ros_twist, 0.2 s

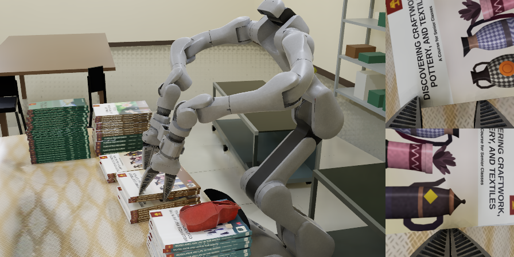R 577 32 93, 35 10 -93, 93 5 35, 0. L 611 257 107, 31 -19 -93, -93 14 -34, 81. Camera 977 1686 893, -32 -88 -34, -94 34 0

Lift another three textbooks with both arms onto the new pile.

right_twist: {linear: {x: -0.001, y: 0.000, z: -0.002}, angular: {x: -0.02, y: 0.02, z: -0.03}}
right_gripper: {position: 0.000}
left_twist: {linear: {x: 0.003, y: -0.002, z: 0.001}, angular: {x: -0.03, y: 0.00, z: -0.02}}
left_gripper: {position: 0.081}
